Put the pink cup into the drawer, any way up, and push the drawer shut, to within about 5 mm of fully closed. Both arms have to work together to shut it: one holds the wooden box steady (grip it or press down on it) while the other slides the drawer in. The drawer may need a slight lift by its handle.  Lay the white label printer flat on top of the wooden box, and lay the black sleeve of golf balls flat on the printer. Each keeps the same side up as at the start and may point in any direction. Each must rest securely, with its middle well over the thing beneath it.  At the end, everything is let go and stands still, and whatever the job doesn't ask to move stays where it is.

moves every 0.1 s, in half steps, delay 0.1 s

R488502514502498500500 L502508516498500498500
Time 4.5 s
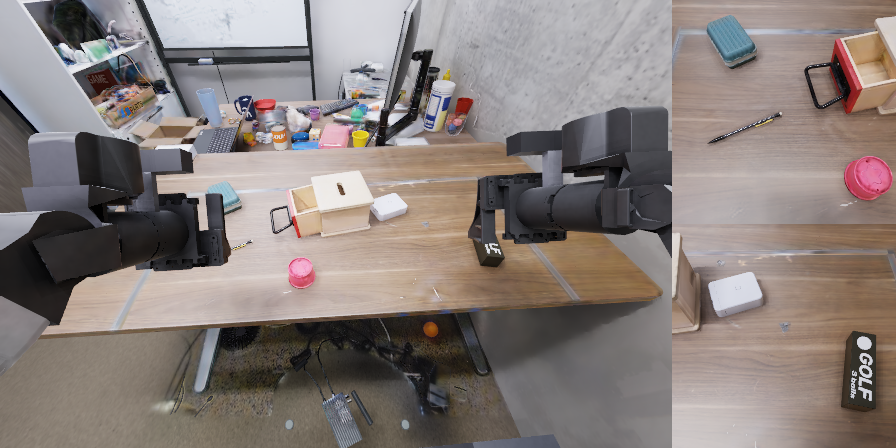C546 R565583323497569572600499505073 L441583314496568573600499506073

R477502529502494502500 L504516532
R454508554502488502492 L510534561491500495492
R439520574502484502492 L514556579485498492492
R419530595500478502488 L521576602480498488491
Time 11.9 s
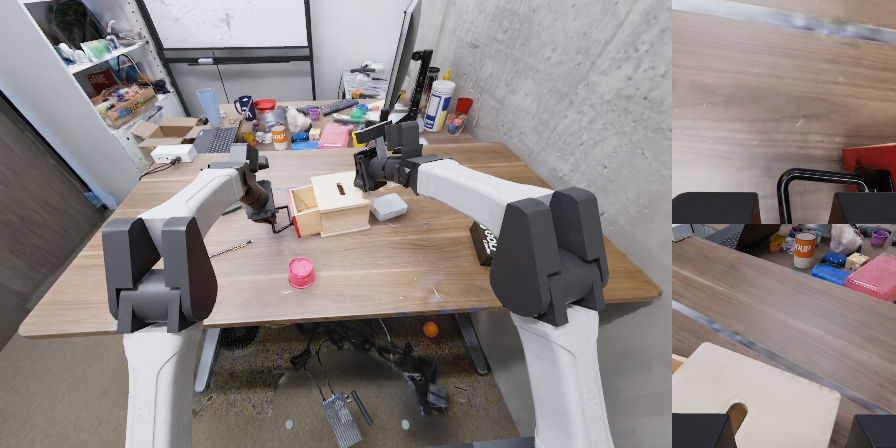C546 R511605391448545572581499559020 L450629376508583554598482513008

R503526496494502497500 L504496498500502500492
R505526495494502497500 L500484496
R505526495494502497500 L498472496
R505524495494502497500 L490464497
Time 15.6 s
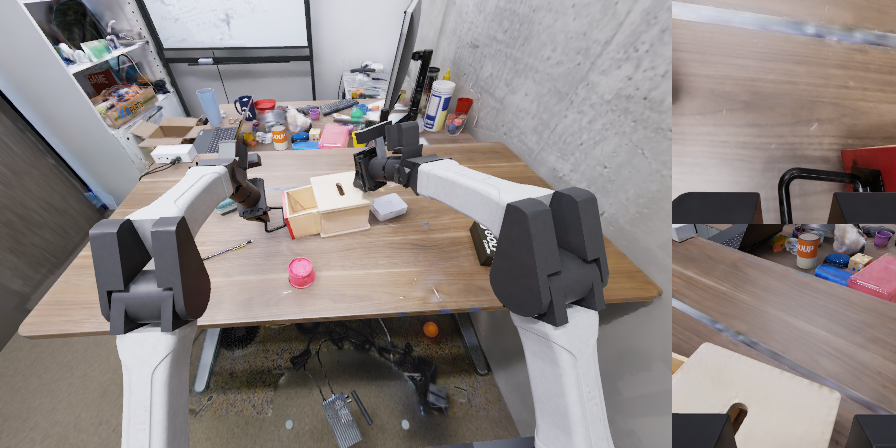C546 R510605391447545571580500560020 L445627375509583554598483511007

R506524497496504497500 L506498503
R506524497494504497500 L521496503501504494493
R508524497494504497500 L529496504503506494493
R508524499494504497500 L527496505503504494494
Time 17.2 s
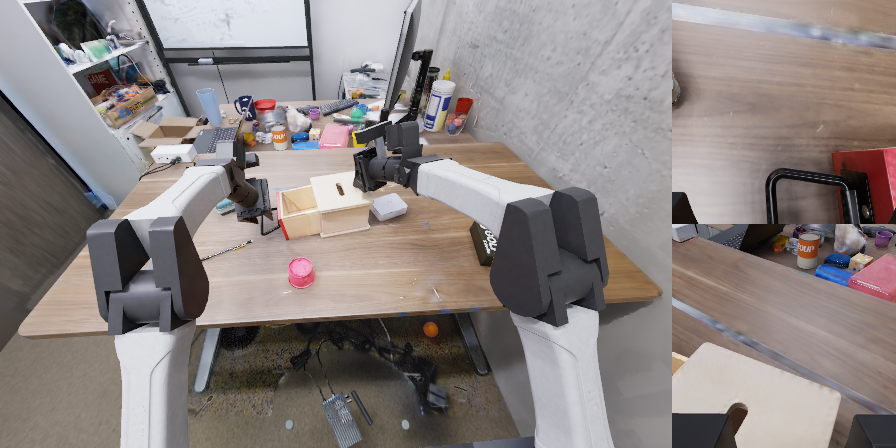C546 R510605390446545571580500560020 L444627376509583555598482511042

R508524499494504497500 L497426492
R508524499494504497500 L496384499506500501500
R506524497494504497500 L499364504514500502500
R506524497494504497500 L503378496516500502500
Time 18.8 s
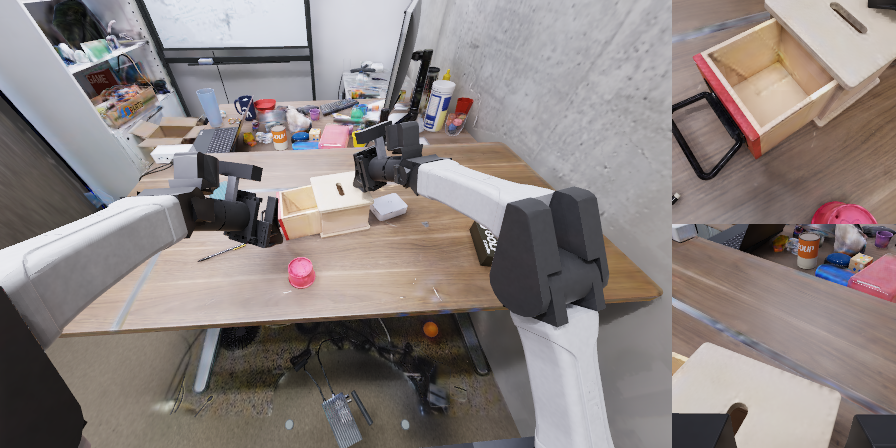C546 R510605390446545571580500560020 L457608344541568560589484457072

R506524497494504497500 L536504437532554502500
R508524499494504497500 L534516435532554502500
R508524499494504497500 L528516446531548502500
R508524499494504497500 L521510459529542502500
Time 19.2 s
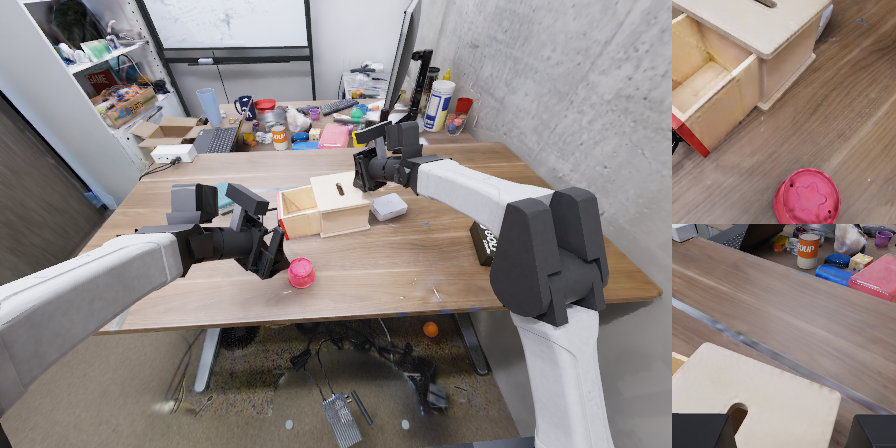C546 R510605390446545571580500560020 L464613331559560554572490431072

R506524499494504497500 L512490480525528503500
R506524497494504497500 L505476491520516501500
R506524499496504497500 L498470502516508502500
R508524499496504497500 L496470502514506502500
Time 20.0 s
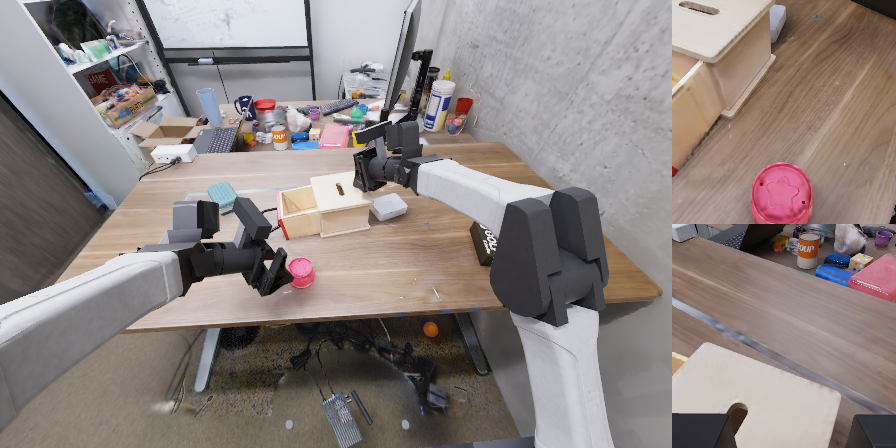C546 R510605390446545571580500560020 L467614327567555550560498420072

R508524499494504497500 L496498500
R508524499494504497500 L494500501
R508524497494504497500 L496500500
R506524497494504497500 L496500500
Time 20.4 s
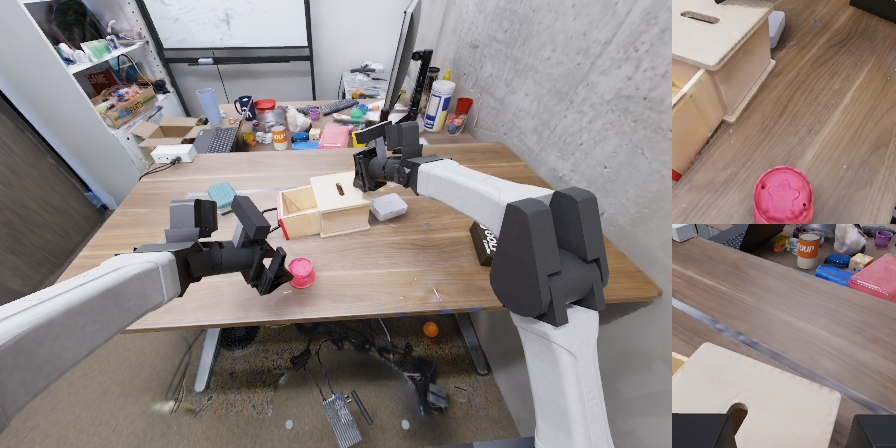C546 R510605390446545571580500560020 L467613327568554550560499420072

R506524497494504497500
R506524497494504497500
R508524499494504497500
R508524499494504497500
R506524497494504497500 L507510507
R506524497494504497500 L516522512
R508524497494504497500 L527538521
R508524499494504497500 L535560520492498501500
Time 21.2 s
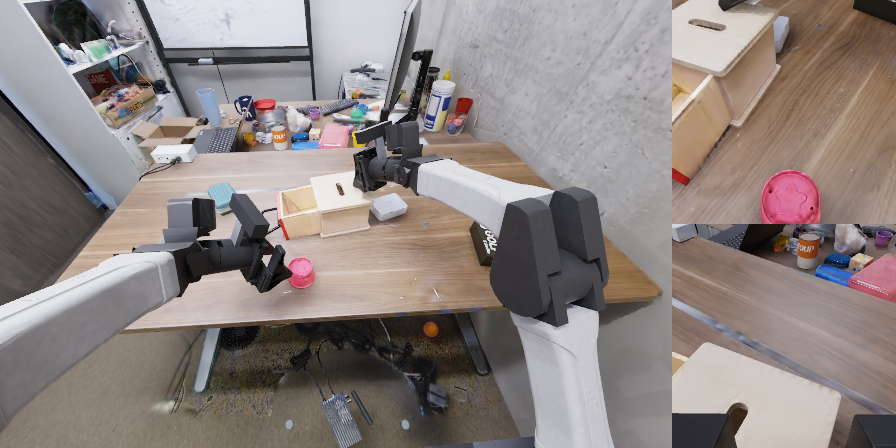C546 R510605390446545571580500560020 L466612328567553552560502420072

R508524499494504497500 L544582515486498500500
R506524497494504497500 L544586513484498500500
R506524497494504497500 L535576510484496500500
R506524497494504497500 L531566508486496502500
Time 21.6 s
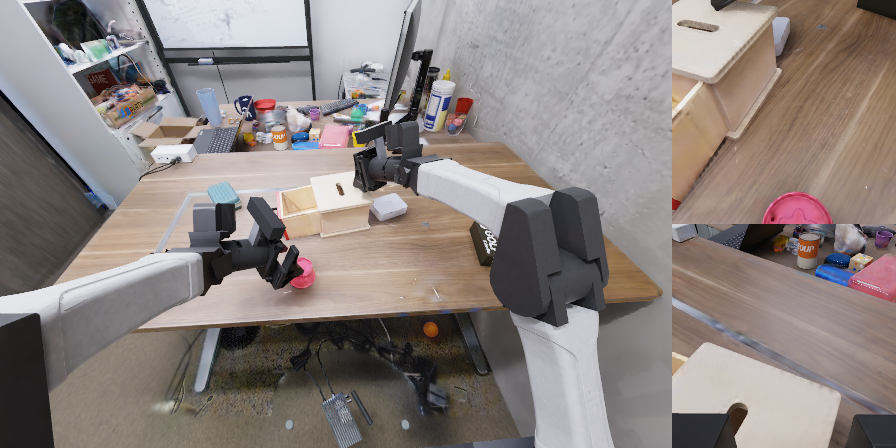C546 R510605390446545571580500560020 L472619334568551552559504419072

R508524499494504497500 L521550503488496501500
R508524499494504497500 L514538498490496501500
R508524499494504497500 L510530497490496501500
R506524499494504497500 L510528497492498501500
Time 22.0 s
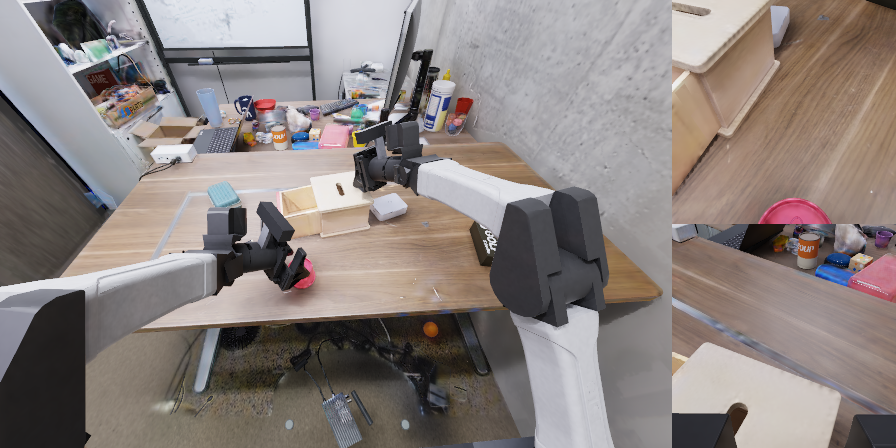C546 R510605390446545571580500560020 L474623335568553552559502420072

R506524497494504497500 L509528495492498501500
R506524499496504497500 L509528495492498501500
R508524499494504497500 L509524495492498501500
R508524499494504497500 L505518495494498501500
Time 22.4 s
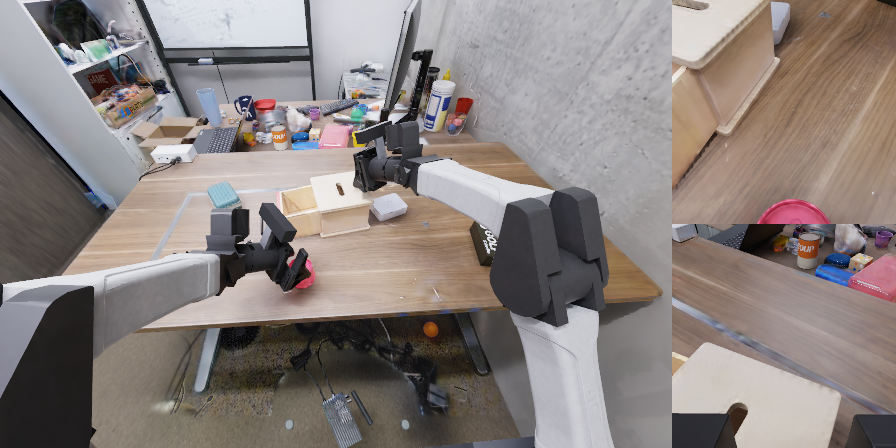C546 R510605390446545571580500560020 L475624335567554551560501420072

R508524499494504497500 L502510498
R506524497494504497500 L500506498
R506524497494504497500
R506524497494504497500
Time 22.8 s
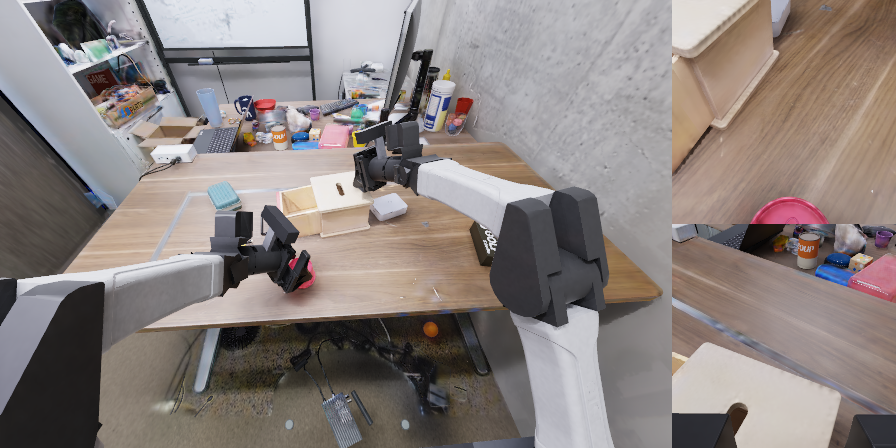C546 R510605390446545571580500560020 L475626335566555551561500421072

R508524499494504497500
R508524499494504497500
R508524499494504497500 L500500500500502500495
R506524499494504497500 L500500500500502500495
R506524497494504497500 L500498500500502500490
R506524499496504497500 L500496500500500500490
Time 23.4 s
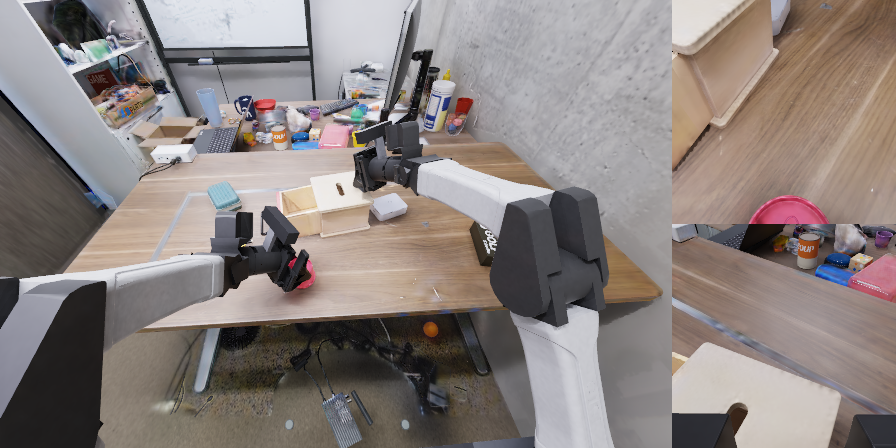C546 R510605390446545571580500560020 L475626335566555551561500421064

R506524499496504497500 L500496500500500500495
R508524497494504497500 L500496500500500500490
R508524499494504497500 L500496500500500500495
R508524499494504497500 L500496500500500498495
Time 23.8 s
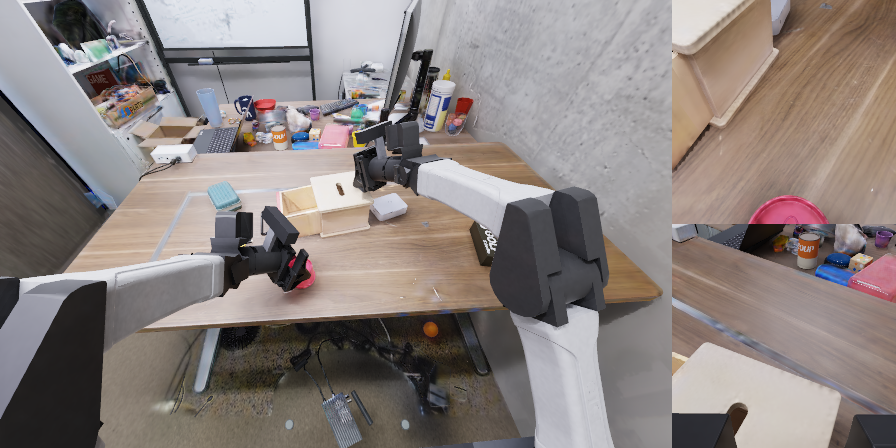C546 R510605390446545571580500560020 L475626335566555551561500421057

R508524499494504497500 L500480504502500498495
R506524497494504497500 L501462506502500498505
R506524497494504497500 L500426512
R506524497494504497500 L499392522506500497500
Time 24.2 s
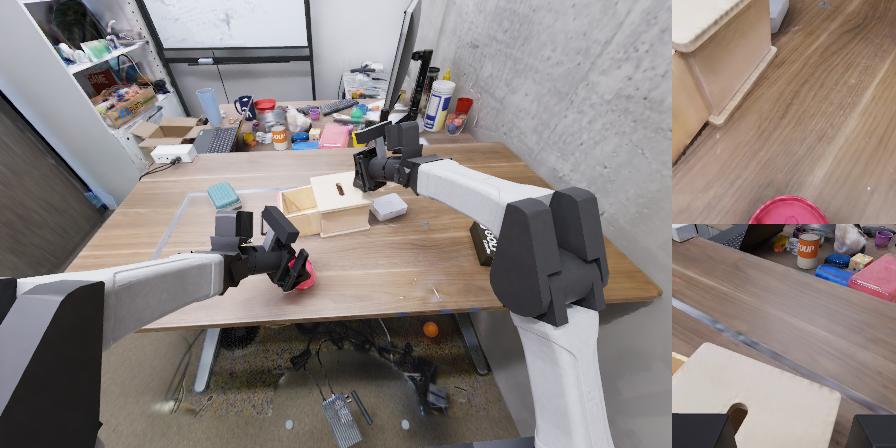C546 R510605390446545571580500560020 L475626334567556550561498421057

R508524499494504497500 L498354545516500496500
R508524499494504497500 L496322565526500495500
R508524499494504497500 L496326581528502495500
R506524499494504497500 L495346589526502495500
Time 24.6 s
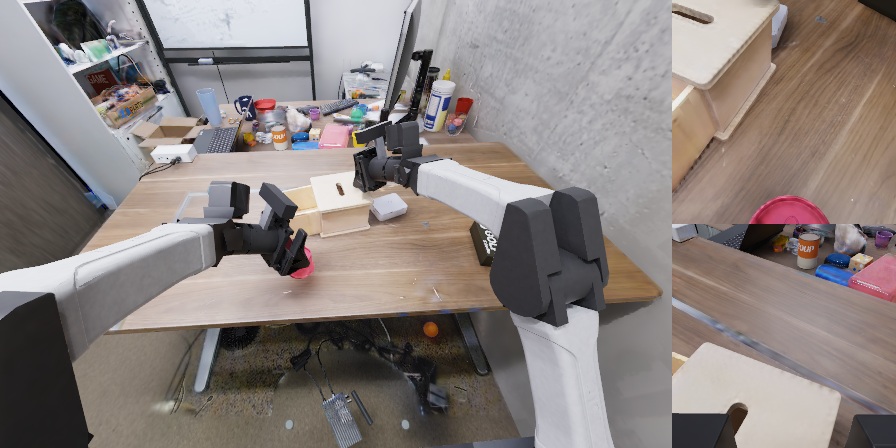C546 R510605390446545571580500560020 L476612336567559546560493421057

R506524497496504497500 L487382608522500495500
R506524499496504497500 L481422621514500496500
R508526499494504497500 L475462626508498497500
R508524499494504497500 L476474628508500497500
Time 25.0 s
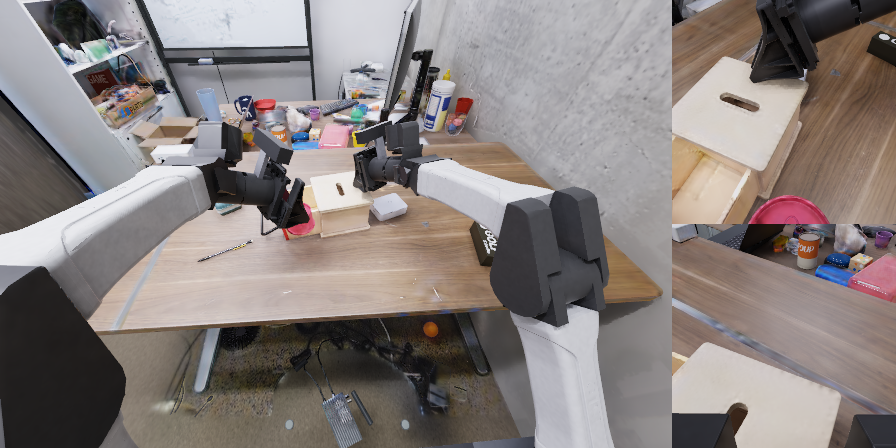C546 R510605390446545571580500560020 L476595353568554549560497420057

R508524497494504497500 L478478618510500497500
R506524497494504497500 L479482609514500498500
R506524497494504497500 L479494591514500498500
R508524497494504497500 L480504581512502499500
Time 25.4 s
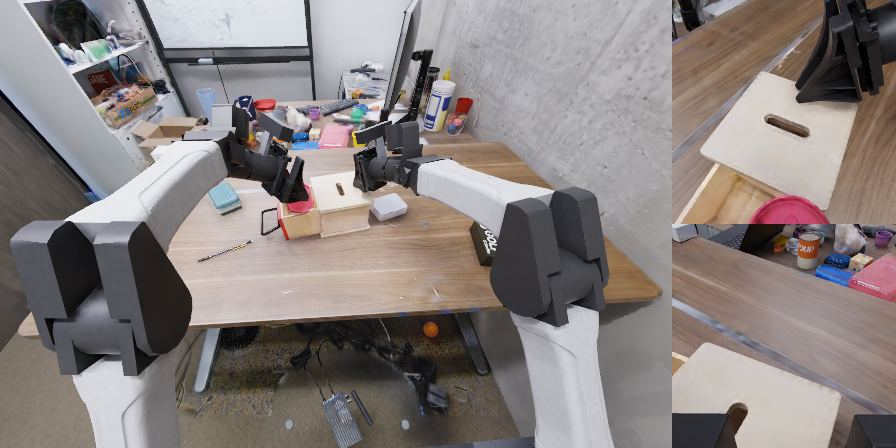C546 R510605390446545571580500560020 L474596370569553549560496420057

R508524499494504497500 L479508561510502499500
R508524499494504497500 L480504549510500499500
R506524497494504497500 L484492530510500499500
R506524497494504497500 L485480522510500499500
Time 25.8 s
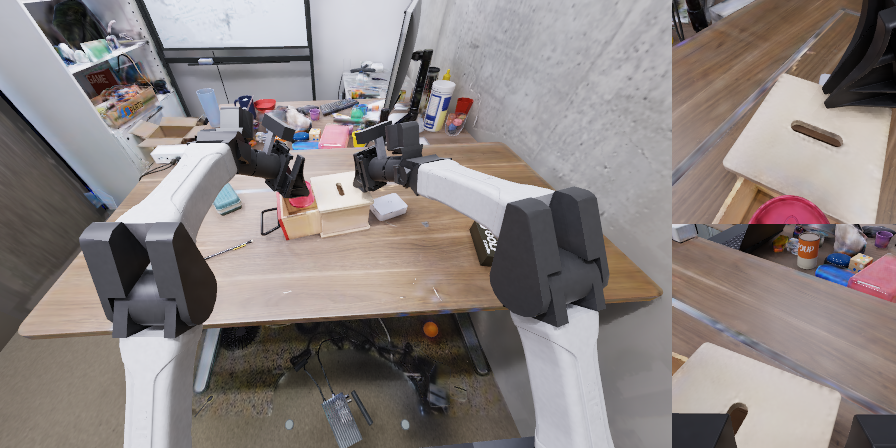C546 R510605390446545571580500560020 L474600379569553549560496420057

R506524497494504497500 L484476516510500499500
R508524499494504497500 L486480514510500499500
R508524499494504497500 L483486512508500499500
R508524499494504497500 L483486512508500499500
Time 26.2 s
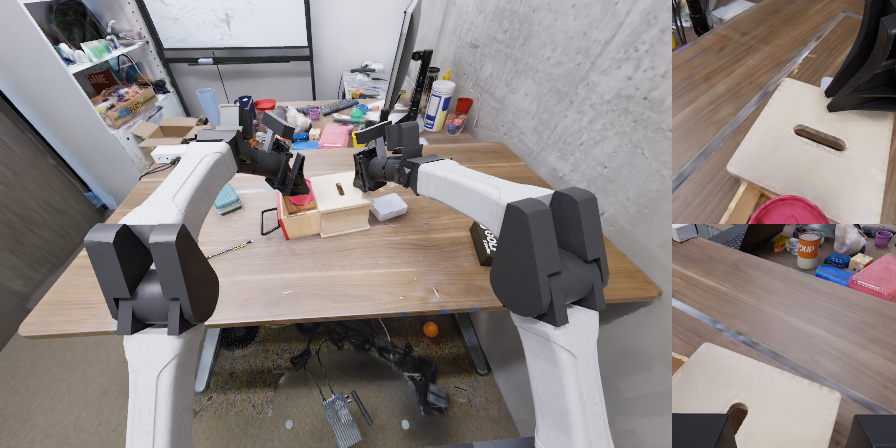C546 R510605390446545571580500560020 L474599379569552550560497420057

R506524497494504497500 L485488512508500499500
R506524497494504497500 L491490509506500499500
R508524499494504497500 L499496506
R508524499494504497500 L502498504
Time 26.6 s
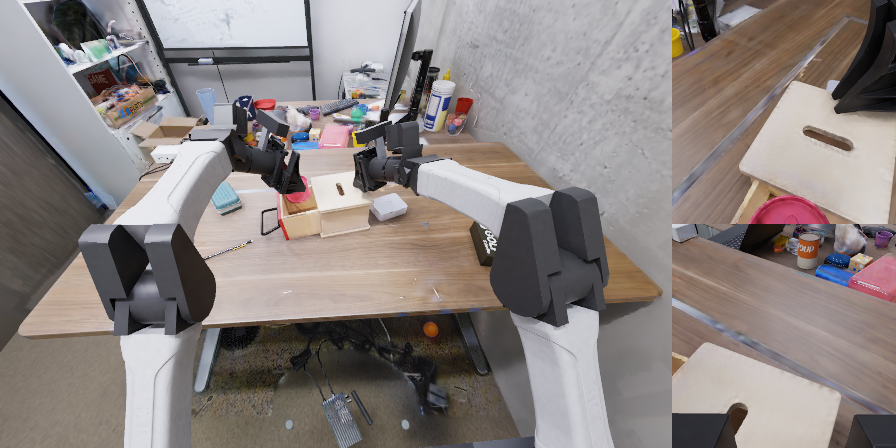C546 R510605390446545571580500560020 L471598381569551552561498420057

R506524499494504497500
R506524497494504497500 L504502498
R506524499496504497500 L502502498
R508524499494504497500
R508524499494504497500
R508524499494504497500
R506524497494504497500 L502514498498500502500
R506524497494504497500 L502526498497500506500
R506524497494504497500 L502542498493500509500
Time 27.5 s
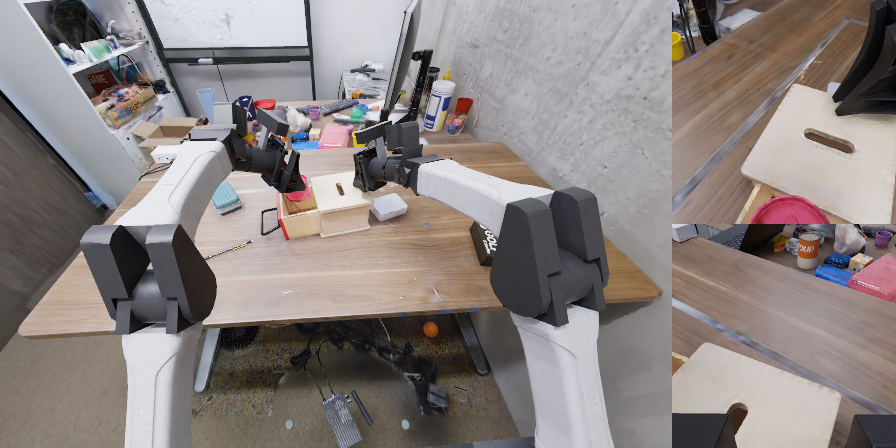C546 R510605390446545571580500560020 L471597381569550552560499420057

R508524499494504497500 L500556498491500509500
R508524499494504497500 L498566498489498511500
R508524499494504497500 L500568498488498514500
R506524497494504497500 L501568496488498514500
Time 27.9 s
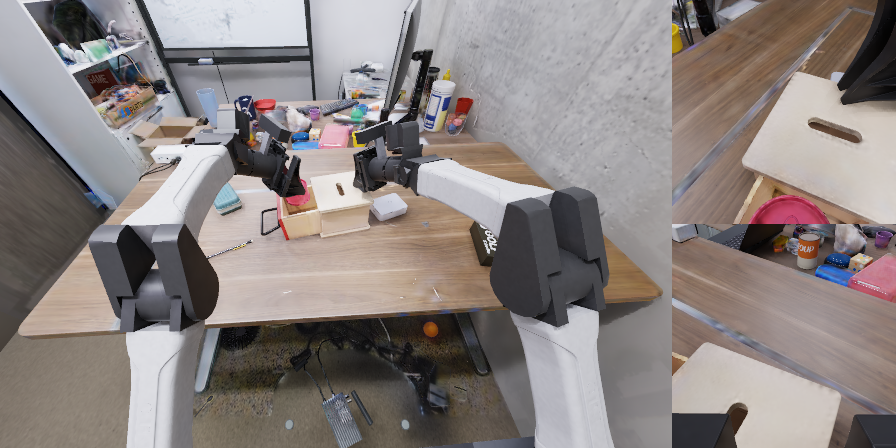C546 R510605390446545571580500560020 L471601382568552551560500420057

R506524497494504497500 L505570495490498513500
R508524499494504497500 L506560499492498513500
R508524499494504497500 L505556495491498511500
R508524499494504497500 L505548495491500509500
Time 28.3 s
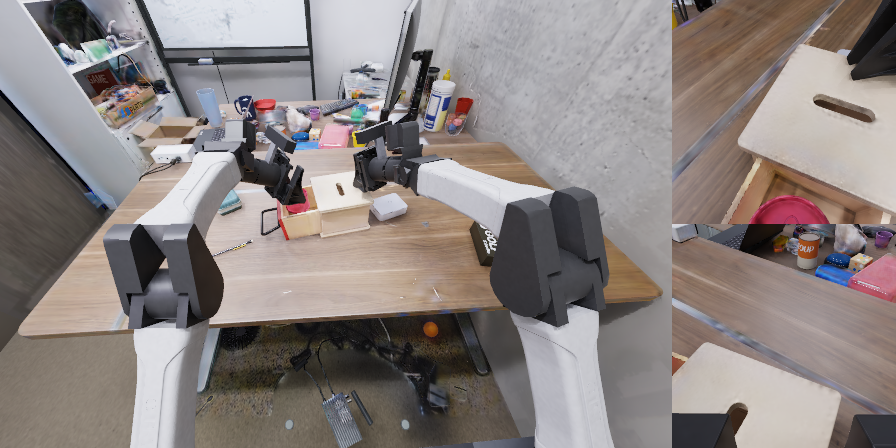C546 R510605390446545571580500560020 L470609382565558549560500420057

R506524497494504497500 L505538493493500507500
R506524497494504497500 L505530493493500507514
R506524497494504497500 L505518495497500504508
R508524499494504497500 L507514495
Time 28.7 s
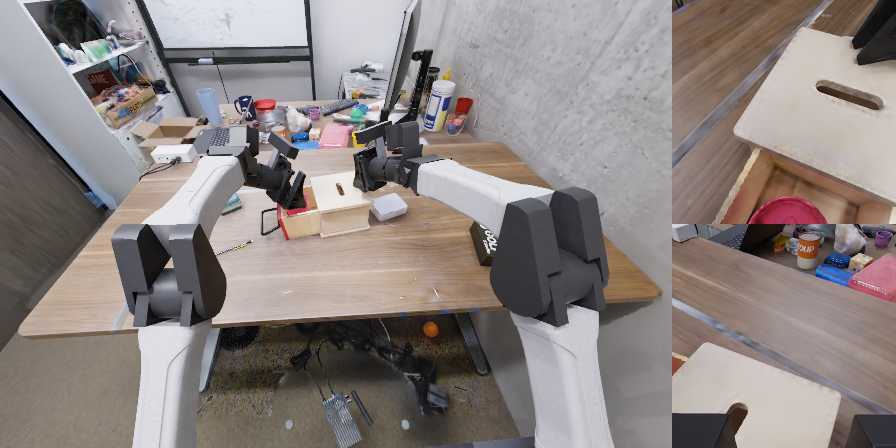C546 R510605390446545571580500560020 L470613382564560548560499420061

R508524499494504497500 L508514497497498504495
R508524499494504497500 L508514497
R506524497494504497500 L504512498
R506524497494504497500 L500510496
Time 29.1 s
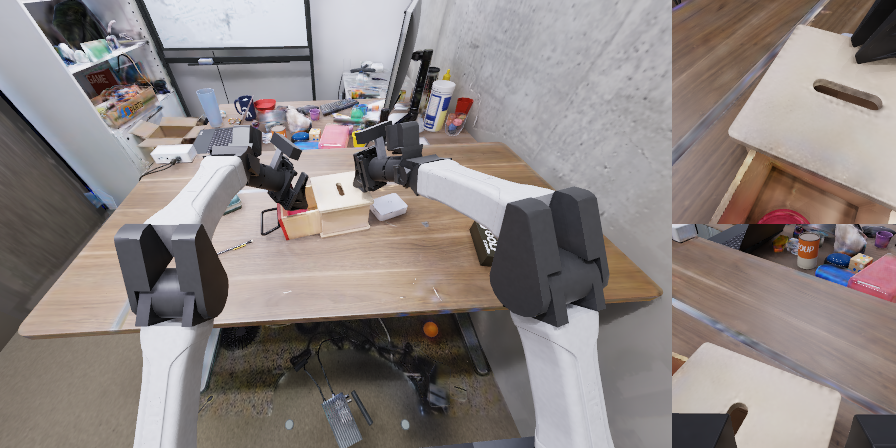C546 R510605390446545571580500560020 L471614381563561548560500420064

R506524497494504497500 L496510497
R508524499494504497500 L496508497
R508524499494504497500 L498502498
R508524499494504497500
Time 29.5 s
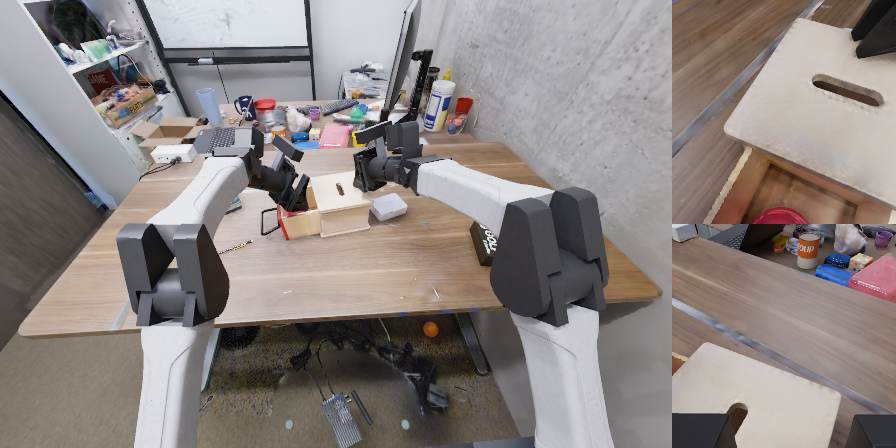C546 R510605390446545571580500560020 L471615381563562547560500420064

R506524497494504497500
R506524497494504497500
R506524497494504497500
R508524499494504497500
R508524499494504497500
R508524499494504497500
R506524499494504497500
R506524497494504497500
R506522499496504497500
R508524499494504497500
R508524499494504497500 L502480502502502498500
R508524499494504497500 L506462501503502496500
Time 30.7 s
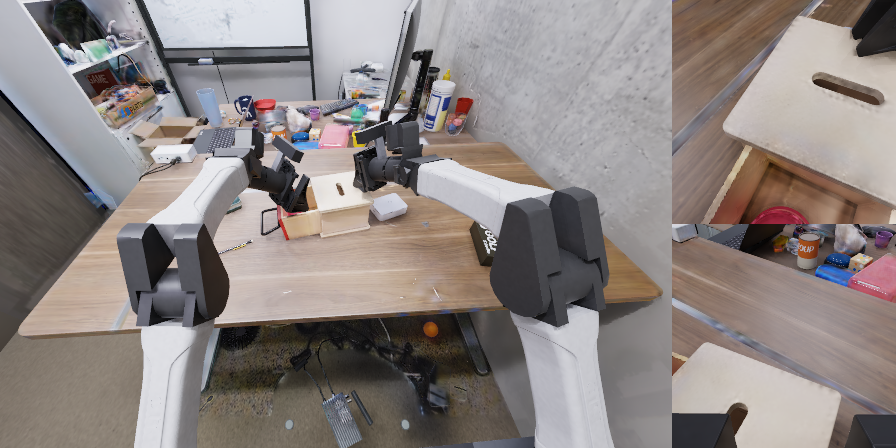C546 R510605390446545571580500560020 L471615381563562547561499420064

R506524497494504497500 L508454503507502495500
R506524497494504497500 L509450509513502492500
R506524499494504497500 L507440507513504492500
R508524499494504497500 L508430499509504491500
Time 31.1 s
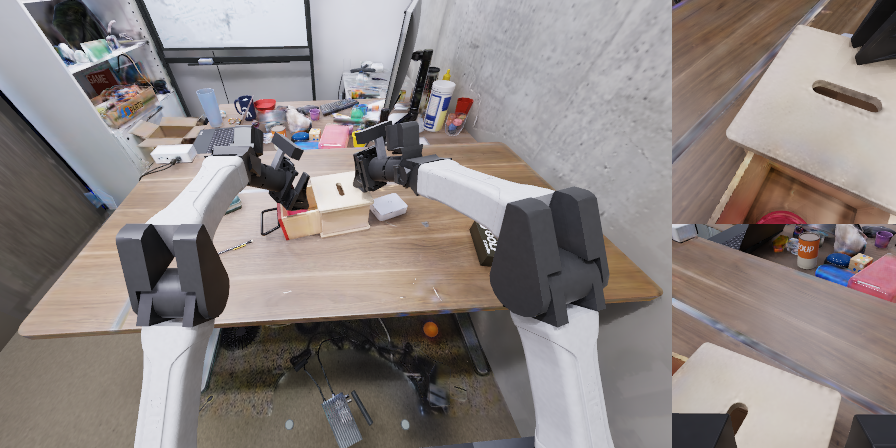C546 R510605390446545571580500560020 L471614381563561548561499420064

R508524499494504497500 L508428497511504493500
R506524499494504497500 L505424507519504492500
R506524499494504497500 L487422506519504492500
R506522499496504497500 L468418498517504490500
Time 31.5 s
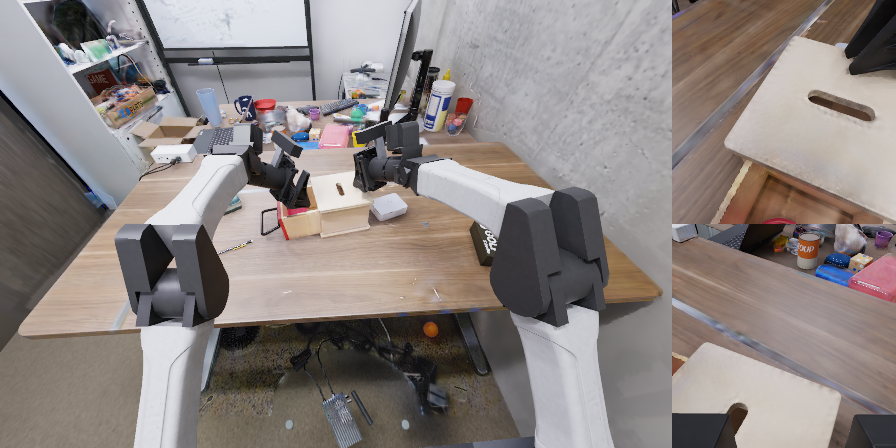C546 R510605390446545571580500560020 L472612381565559548560499420064

R506522499496504497500 L429422497519504488500
R508524499494504497500 L399426497520506485500
R508524499494504497500 L391434498521508487500
R508524499494504497500 L401442496521510489500
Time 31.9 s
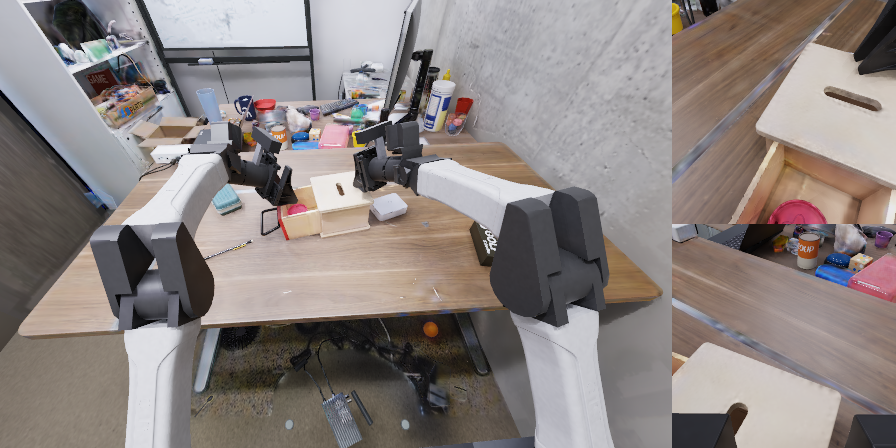C546 R510605390446545571580500560020 L461609381569553549561496421064

R506524497494504497500 L426442505529512490500
R506524499494504497500 L442460507529514492500
R508524499494504497500 L460484501521514493500
R508524499494504497500 L468496500517512494500
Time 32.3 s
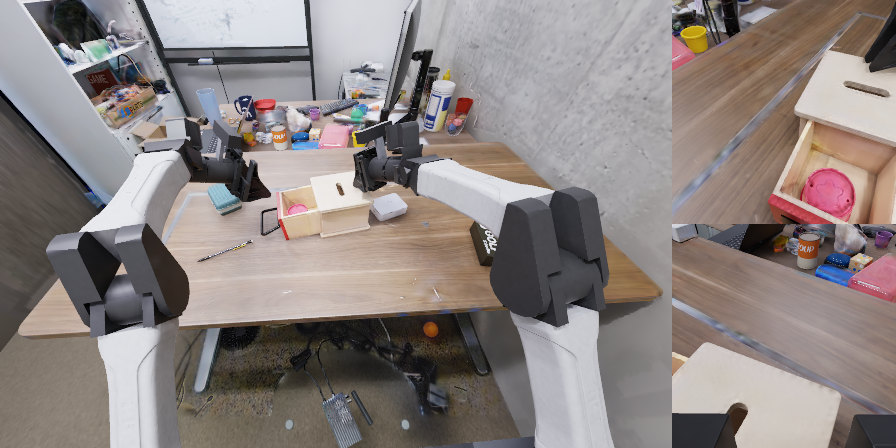C546 R510605390446545571580500560020 L447602381571545553560500420064

R506524499494504497500 L470512502513510494500
R506524499494504497500 L471530498507508493500
R506522499496504497500 L477536497503508492500
R506522499496504497500 L484542498499506492500
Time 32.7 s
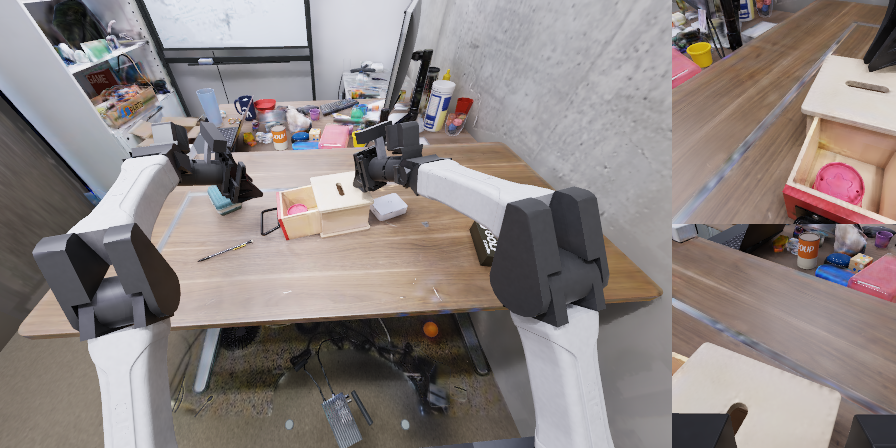C546 R510605390446545571580500560020 L442602382574540554558504418064

R508524499494504497500 L492550499497506492500
R508524499494504497500 L496554499495506493500
R508524499494504497500 L502564500499506492500
R506524497494504497500 L504572501503506490500
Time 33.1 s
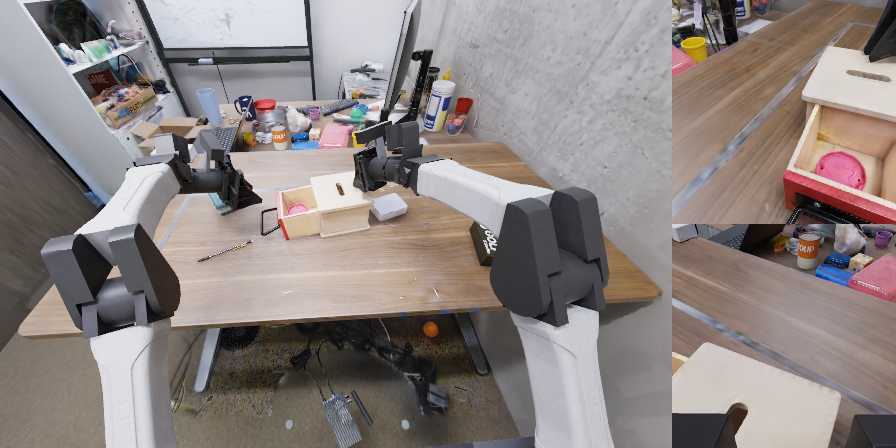C546 R510605390446545571580500560020 L441608382576538553557501418064

R506524497494504497500 L518564498501506490500
R508524497494504497500 L530542496499504488500
R508524499494504497500 L536518500501502490500
R508524499494504497500 L540504497499502490500
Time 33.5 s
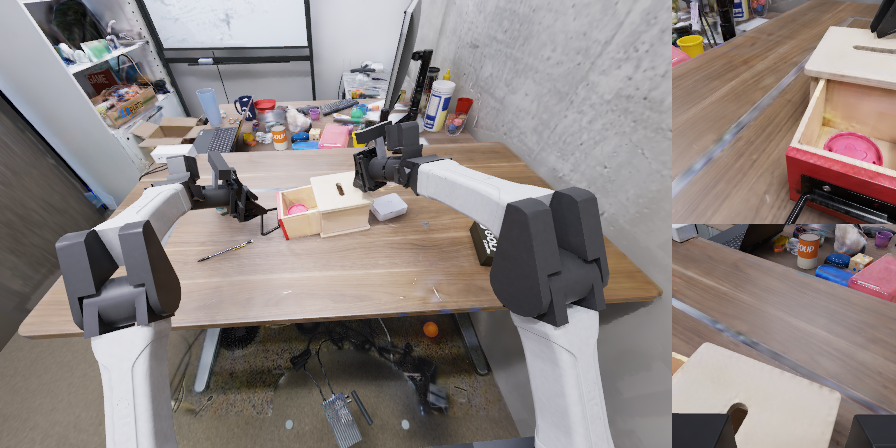C546 R510605390446545571580500560020 L442620383578534553556502417064

R506524497494504497500 L538486495499504492500
R506524497494504497500 L530468498501504496500
R508524497494504497500 L518462500504504498500
R508524499494504497500 L512462500506504497500
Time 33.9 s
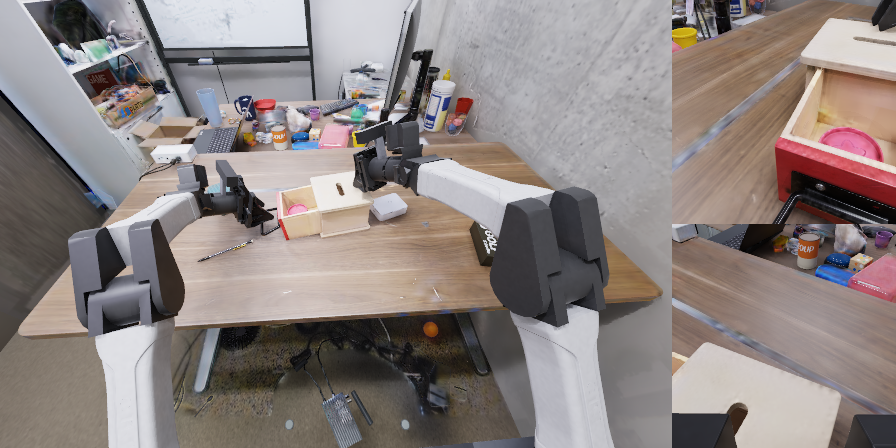C546 R510605390446545571580500560020 L446624383578533552556498417064

R508524499494504497500 L510462501506504499500
R506524497494504497500 L510462501506504499500
R506524497494504497500 L508462501508504499500
R508524499494504497500 L508462503508502501500
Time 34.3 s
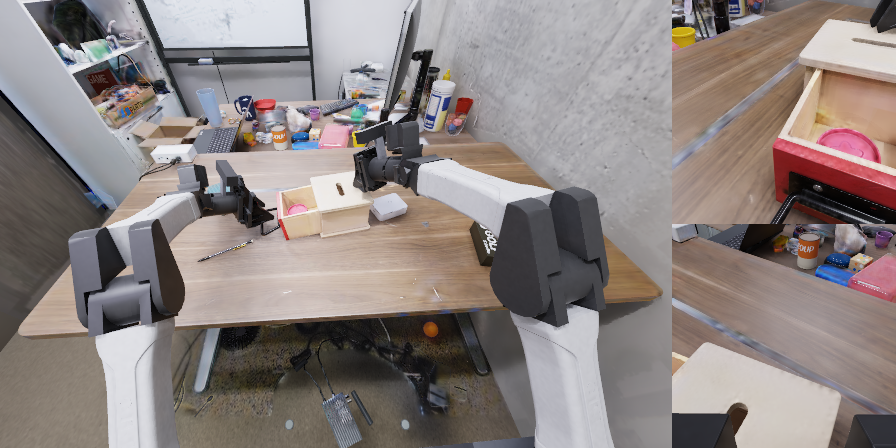C546 R510605390446545571580500560020 L446624382579533552556496417064

R508524499494504497500 L506466503506502501500
R506524497494504497500 L504478503
R506524497494504497500 L502494502
R508524499494504497500 L498502502
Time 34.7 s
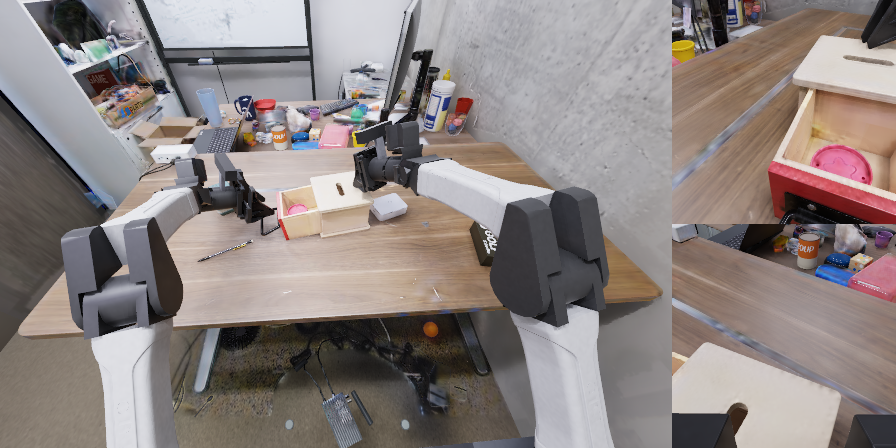C546 R510605390446545571580500560020 L447619383580531552555499416064

R508524499494504497500 L496504502
R506524499494504497500 L496504502
R506524497494504497500 L496502502
R508524499494504497500 L496502502
R508524499494504497500 L496502502
R506524499494504497500 L496502502
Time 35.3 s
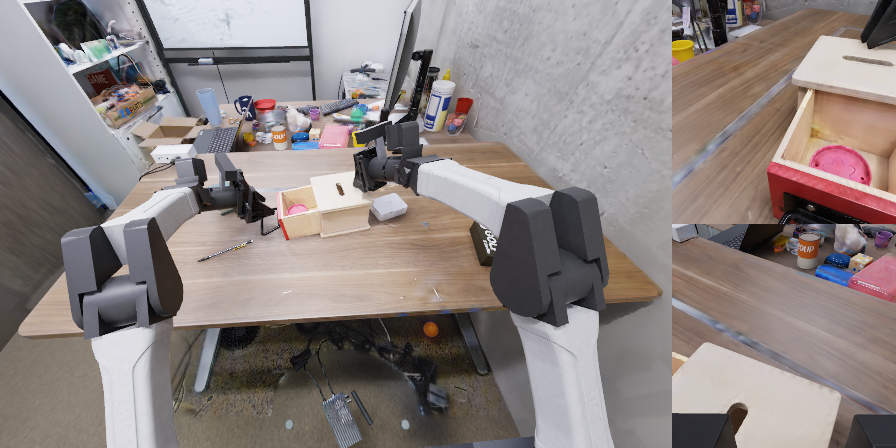C546 R510605390446545571580500560020 L447619383580531552555499416064

R506524497494504497500 L496504502
R506524499496504497500 L498506502
R508524499494504497500 L498508500
R508524499494504497500 L498510500
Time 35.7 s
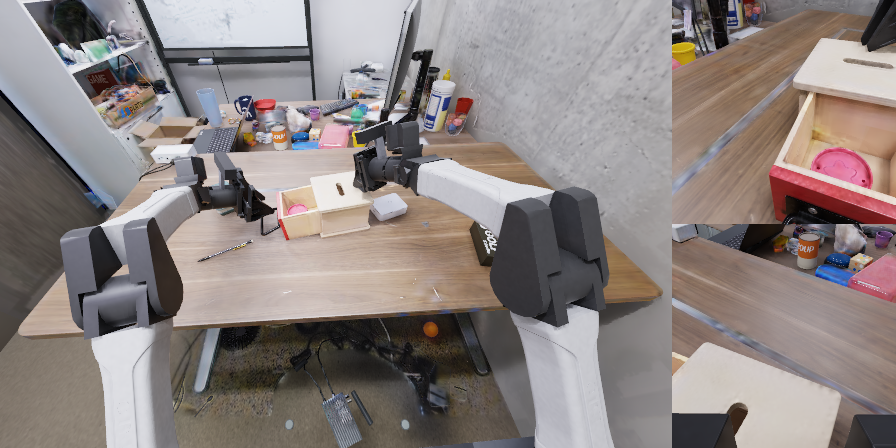C546 R510605390446545571580500560020 L447618383580531552555500416064

R508524499494504497500 L498508500
R504524498494504497500 L508508503500500498500
R504524498494504497500 L521508505501500496500
R502524498494504497500 L537508505501500494500
R502524498494504497500 L552518498495500491500
R500524498494504497500 L563526490489500489500
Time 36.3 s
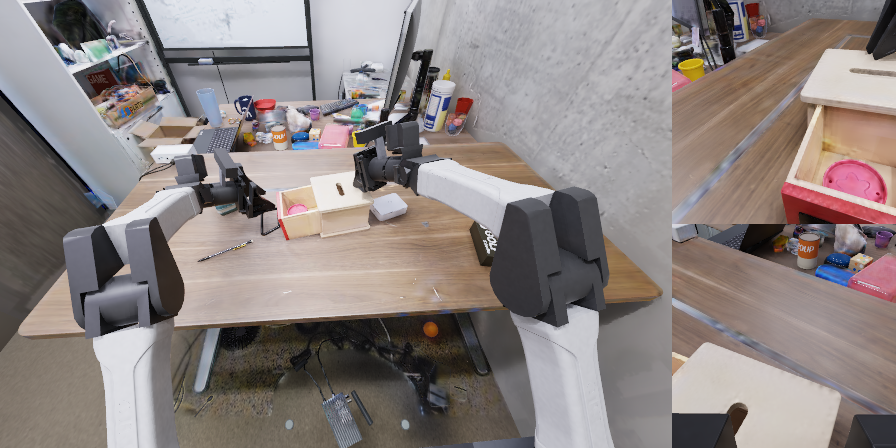C546 R510605390446545571580500560020 L449616386580527554555506417064

R498522496494504497500 L564518492490500487500
R498522498496504497500 L568510494490500487500
R498522496496504497500 L575508491490502487500
R495524495494504497500 L592508491491504489500
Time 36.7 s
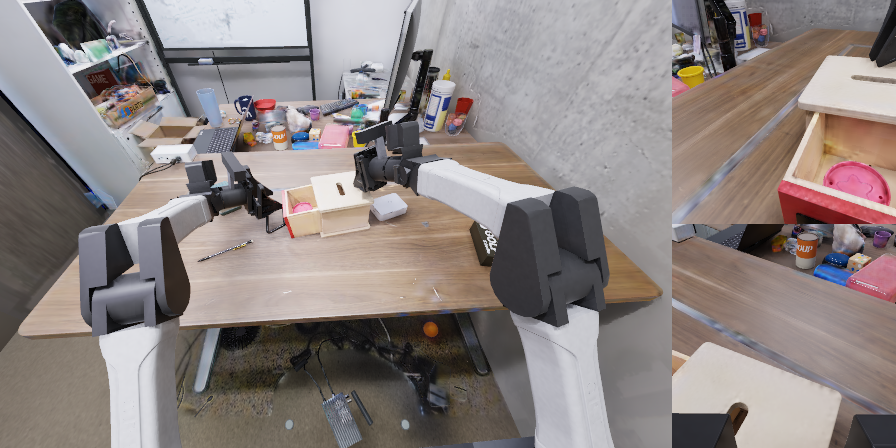C546 R510605391447545572580499560020 L453617388580522556557505418064

R495526495494502497500 L603510489490506487500
R495524495494502497500 L608512491492508487500
R493524495494502499500 L601516489490506485500
R493524495494502499500 L586522491490502485500
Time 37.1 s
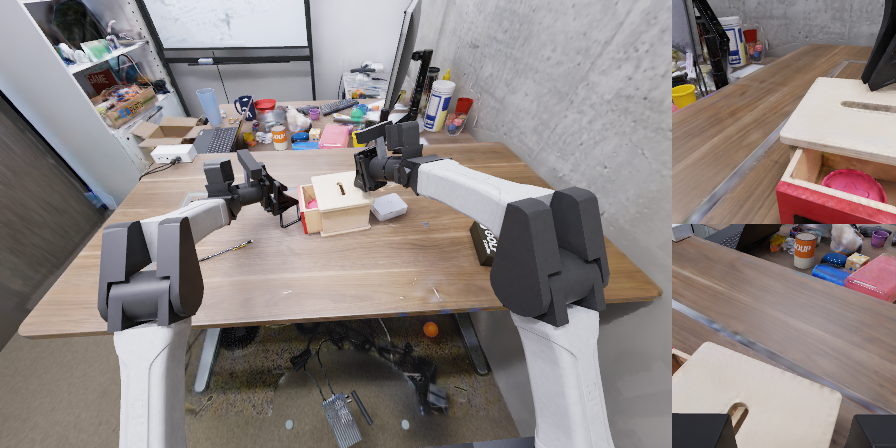C546 R511605391448545572581499559020 L466615391582516555555507417064

R493524495494502497500 L572530493488500485500
R493524495494502497500 L558540495484498488500
R493524495494502499500 L554548495482498488500
R493524495494502499500 L539556493483498492500
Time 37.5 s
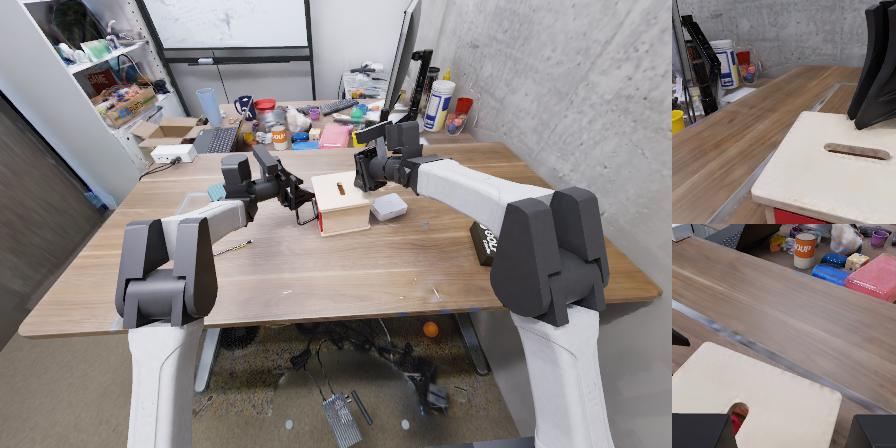C546 R511605391448545572581499559020 L476611392583510555554507416064

R493524493494502499500 L535556490483500494500
R493524493494502499500 L535554488485502496500
R493526493494500499500 L535554488488504498500
R493526493494500499500 L535552488488504498500
